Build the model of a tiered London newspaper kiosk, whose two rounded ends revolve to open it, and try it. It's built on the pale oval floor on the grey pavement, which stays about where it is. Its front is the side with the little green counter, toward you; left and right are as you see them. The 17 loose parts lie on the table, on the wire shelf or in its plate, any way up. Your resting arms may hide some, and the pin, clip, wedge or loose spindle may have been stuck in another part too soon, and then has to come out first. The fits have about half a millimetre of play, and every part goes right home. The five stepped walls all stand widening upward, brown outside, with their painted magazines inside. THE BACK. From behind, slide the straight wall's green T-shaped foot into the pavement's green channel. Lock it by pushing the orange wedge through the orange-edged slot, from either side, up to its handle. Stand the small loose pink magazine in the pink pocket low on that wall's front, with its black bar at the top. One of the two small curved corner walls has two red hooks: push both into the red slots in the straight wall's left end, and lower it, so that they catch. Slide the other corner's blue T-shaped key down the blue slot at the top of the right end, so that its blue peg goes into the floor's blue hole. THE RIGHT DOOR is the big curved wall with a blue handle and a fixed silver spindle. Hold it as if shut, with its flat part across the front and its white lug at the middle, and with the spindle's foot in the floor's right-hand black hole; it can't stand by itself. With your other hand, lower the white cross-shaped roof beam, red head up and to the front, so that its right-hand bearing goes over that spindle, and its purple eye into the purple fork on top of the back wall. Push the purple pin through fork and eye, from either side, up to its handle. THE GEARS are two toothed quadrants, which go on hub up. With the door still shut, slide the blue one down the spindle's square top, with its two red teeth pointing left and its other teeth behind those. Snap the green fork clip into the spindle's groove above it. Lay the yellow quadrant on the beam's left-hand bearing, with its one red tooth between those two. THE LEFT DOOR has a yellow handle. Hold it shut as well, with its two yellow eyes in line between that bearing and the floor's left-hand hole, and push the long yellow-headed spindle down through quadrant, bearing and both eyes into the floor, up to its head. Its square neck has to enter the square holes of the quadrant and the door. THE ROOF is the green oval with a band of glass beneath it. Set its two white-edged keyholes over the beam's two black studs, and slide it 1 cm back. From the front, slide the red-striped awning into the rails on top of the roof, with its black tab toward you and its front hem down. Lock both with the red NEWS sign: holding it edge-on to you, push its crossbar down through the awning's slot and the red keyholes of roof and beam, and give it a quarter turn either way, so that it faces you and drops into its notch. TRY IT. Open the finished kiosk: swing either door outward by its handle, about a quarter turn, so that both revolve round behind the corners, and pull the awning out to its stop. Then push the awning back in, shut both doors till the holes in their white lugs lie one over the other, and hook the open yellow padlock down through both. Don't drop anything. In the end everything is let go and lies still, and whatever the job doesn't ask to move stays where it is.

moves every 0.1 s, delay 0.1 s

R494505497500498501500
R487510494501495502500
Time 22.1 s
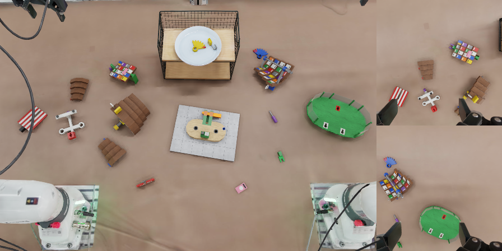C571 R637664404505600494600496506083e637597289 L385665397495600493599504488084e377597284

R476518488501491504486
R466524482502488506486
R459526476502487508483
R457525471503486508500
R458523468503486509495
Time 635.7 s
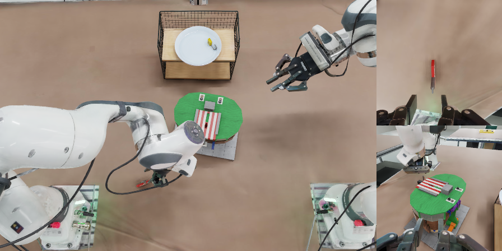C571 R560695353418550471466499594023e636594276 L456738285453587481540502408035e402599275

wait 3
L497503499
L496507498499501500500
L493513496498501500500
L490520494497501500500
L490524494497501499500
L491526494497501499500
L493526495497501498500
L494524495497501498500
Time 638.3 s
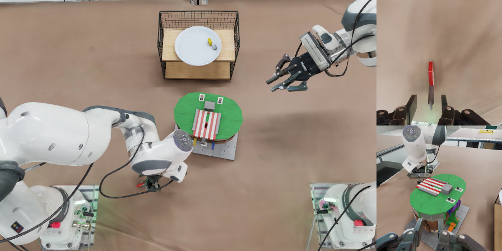C571 R560695353418550471466499594023e636594276 L448752282454586480539499408035e405602279

L500503499
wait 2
L501498500
L501498500
L501498500
L501498500
L501498501
L501498501
L501498502
L501498502
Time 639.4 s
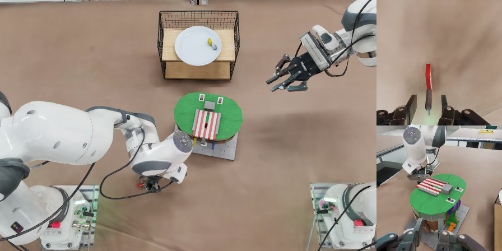C571 R560695353418550471466499594023e636594276 L448754281454586479539499408035e406602280

L501498501
L500498501
L500498500
L499498500
L499498500
L499498500
L499499500
hold
L498499500
L498499499
L498499499500500501465
L498499499500500501465
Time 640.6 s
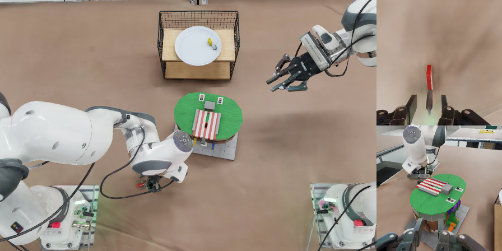C571 R560695353418550471466499594023e636594276 L448753281454586480539499408035e406602280

L498499499500500501466
L499500500500500500481
L499500500500500500492
L499500500500500500492
L499500500500500500492
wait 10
L501493500
L501487500
L501467500
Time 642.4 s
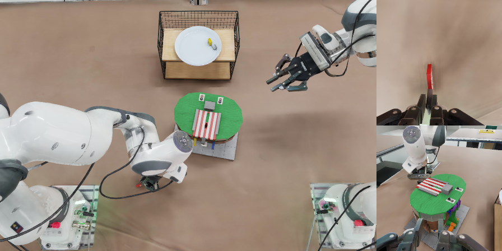C571 R560695353418550471466499594023e636594276 L448753281453586480539499408008e405601278

L502449500499500498492
L507430500498500493492
L512418501498501488492
L514411504498502483492
L513409506498503480492
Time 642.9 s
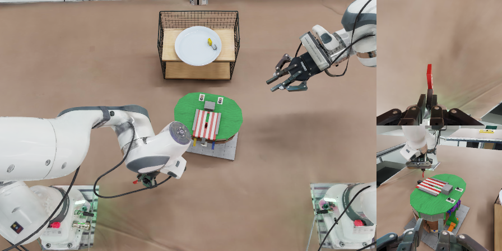C571 R560695353418550471466499594023e636594276 L449734283457588481539499408008e393596266

L513411510498503477492
L514415511498503476492
L523423518498503471492
L532430523498504467492
L543447531499505462492
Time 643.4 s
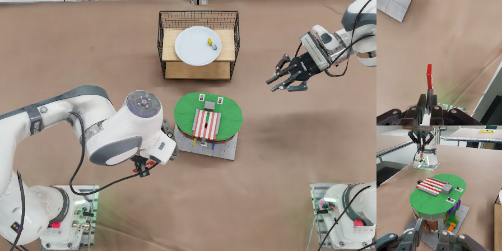C571 R560695353418550471466499594023e636594276 L455698290487598484533489406008e369595243

L553462539500506458492
L557480543502506457492
L556493544503505459492
L552501543505504462492
L549504541505504464492
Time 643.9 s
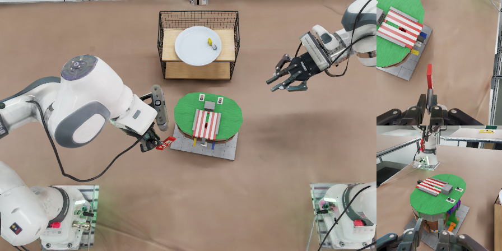C571 R560695353418550471466499594023e636594276 L474686305539591488517480404008e360597241

R490498494500503502500 L548509541506503466492
R480495489499505504500 L548513542507502468492
R462491479499510507500 L545517542508501471492
R468494479499509505500 L534519535507500480492
R462493472499510506500 L532519534507499482492
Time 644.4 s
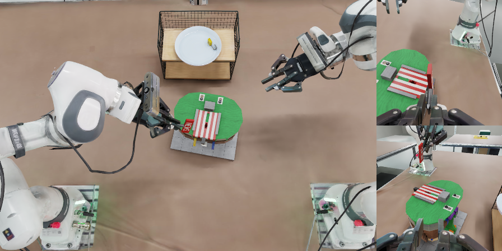C571 R552693351414545476472499596023e636594274 L488687316574566492505483402008e360595251

R475494479499508505500 L528513531506498486492
R467492476499511507500 L530511533508498483492
R477495482499509505500 L527511533508497484492
R468494476499510507500 L531515535510498479492
R478496482500507505500 L527514532508498482492
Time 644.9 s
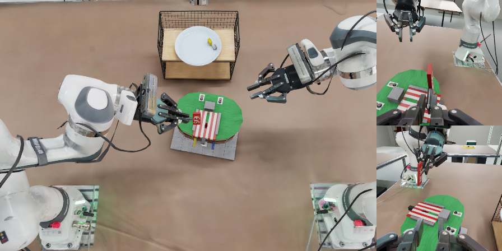C571 R539689343409537484483499598023e637594266 L495689322589546497502490401008e367594261

R468494477500509507500 L526516533509497482492
R460491473500512509500 L524516534509496482492
R460491473500512508500 L519514530507496487492
R467495472500509506500 L513514527505497494492
R483497482500506503500 L509512523503497499492
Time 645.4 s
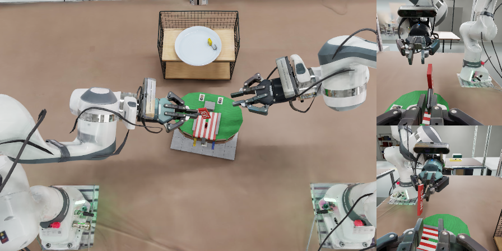C571 R526686336404528494494500600023e637593262 L500691326596526500501497400008e375594266

R495498492501504502500 L507508521503497500492
R502500499501503501500 L506506519503496500492
R503501501 L505508518502496500492
R503501500 L505510515501497501492
R503501500 L505510510
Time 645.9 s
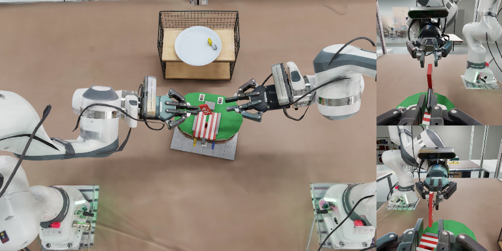C571 R522685333404526496496501600023e637594259 L501691330597525502503499400008e378594268

R503501499 L504508506
R502500499 L503504501
hold
L499497498
L498496498
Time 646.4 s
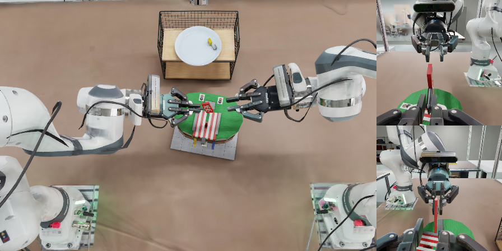C571 R523685333403526498498500600023e638594259 L503694332596527503504499400008e382594269

L498496498
L498496498
L498496498
L498496498
L498496498
L498496498
L498496498
L498498498
L497500498
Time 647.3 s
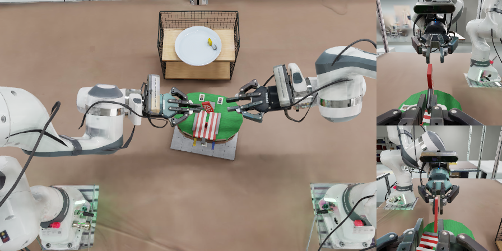C571 R523685333403526498498500600023e638594258 L503693332597526503504499400008e381594269

L497501498
L497502498
L498502498
hold
hold
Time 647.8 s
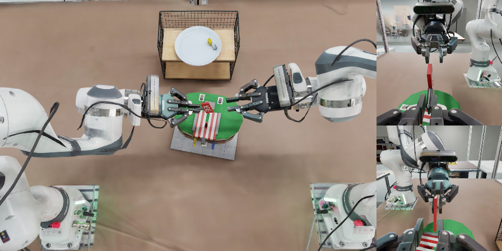C571 R523685333403526498498500600023e638594258 L502693332597526503504499400008e381594269

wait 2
R496503500
R492504500
R485508500499500500500
R479512500499500501500
R476514501
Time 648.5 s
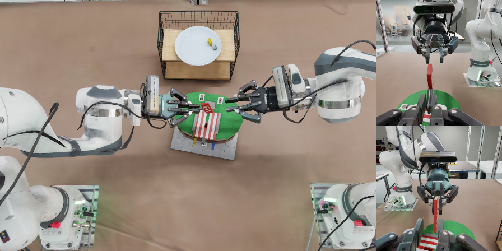C571 R521685332403525499499501600023e637594259 L502693331597526503504499400008e381594269

R475515504499500500500
R476513507
R477510508
R478508508
R479508507
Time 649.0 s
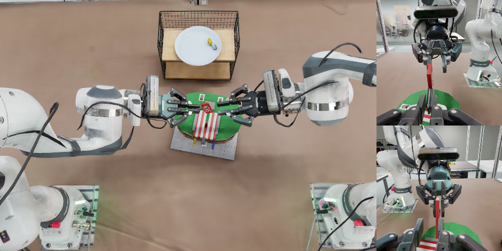C571 R516688331403525499500502600023e634594263 L502693331597526503504499400008e381594269

R479508507
R479508506
R480508506
R481508506
R484507507
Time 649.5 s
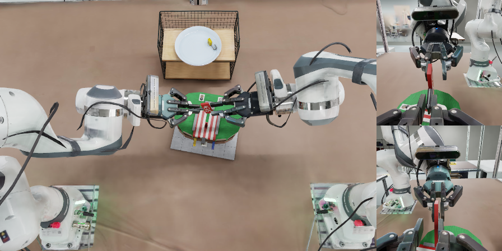C571 R511690331403525499500502600023e632594266 L502693331597526503504499400008e381594269

R487506507
R489505507
R491505506
R492504506
R493504506
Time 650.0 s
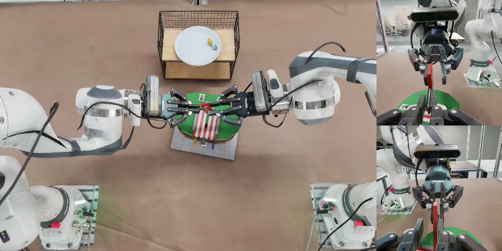C571 R509690331403525499500502600023e630594268 L502693331597526503504499400008e381594269

R493504506
R493504505
R495504504
R497503502
hold
hold
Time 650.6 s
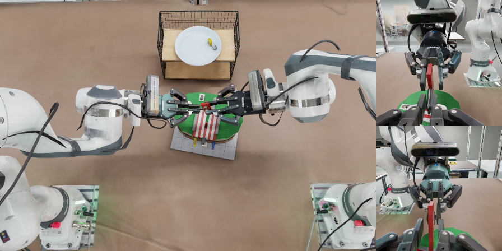C571 R507692332403525499499502600023e628594271 L502693331596526503504499400008e381594269

R502497499
R502497499
R502497499
R502497499
R502497499
R502497499
R502497499
R502497499
R502497499
R502498499
R502498499
R502500499
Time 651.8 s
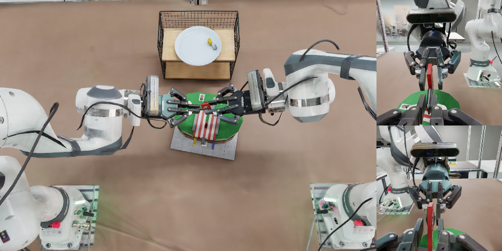C571 R506691333403525499499501600023e628594271 L502693331596526503504499400008e381594269

R502501499
R502501499
R502501499
R502501498
R503501498
R502501499
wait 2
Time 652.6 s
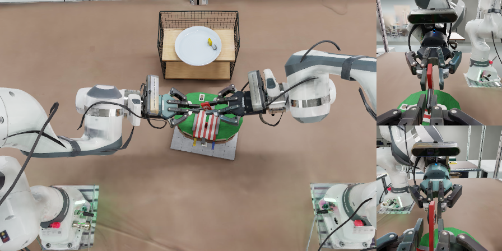C571 R507692332403525499499501600023e628594270 L502693331596526503504499400008e381594269

hold
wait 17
R500500500500500500476
R500500500500500500476
R500500500500500500478
R500500500500500500493
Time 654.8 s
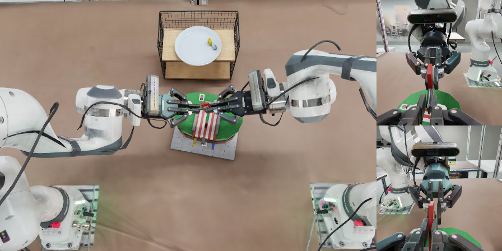C571 R507691332403525499499502600006e628594270 L502693331596526503504499400008e381594269

R500500500500500500494
R500500500500500500494
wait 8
L500500500500500500523
L500500500500500500523
L500500500500500500523
L500500500500500500513
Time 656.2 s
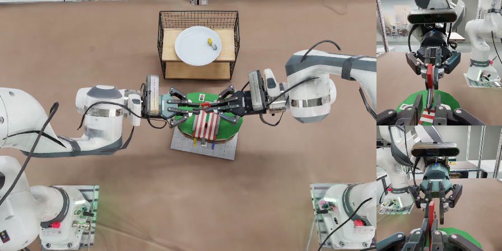C571 R507691332403525499499502600006e628594270 L502693331596526503504499400030e381594269

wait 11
L496499500
L492498500
L481495500
L470491499
L455486499
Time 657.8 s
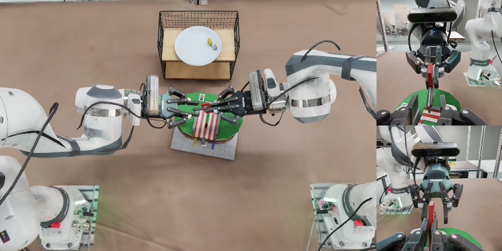C571 R507691332403525499499502600006e628594270 L500694332596527503503499400031e378594268

L443482497
L446482494
L453483492500500497500
L469488490500500497500
L481493490
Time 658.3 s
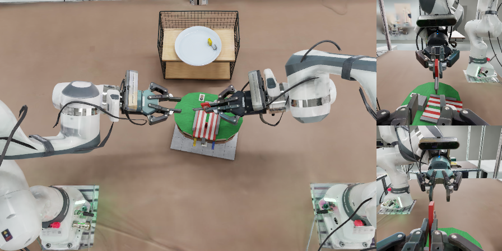C571 R507691332403525499499502600006e628594270 L486689333596527504504499400031e368594263

L489497492
L492499494
L494499496
L494499496
L494498497
